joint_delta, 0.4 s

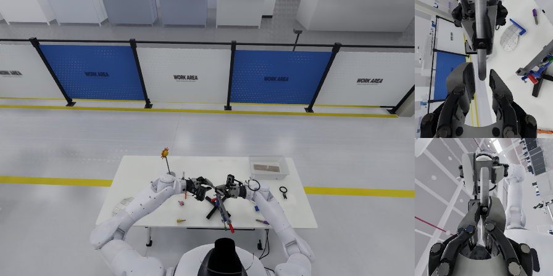R joints -46 -60 56 -91 74 37 51, 416 4 416, -2 98 21, -55 16 -82, 14. L joints 17 -35 -30 -107 83 -39 15, 443 37 404, 22 -91 -35, -56 17 -81, 22. Camera -101 44 1323, 70 2 -71, 3 -100 0

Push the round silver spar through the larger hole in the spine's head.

R500500500501500500499486 L500533492491497495524500
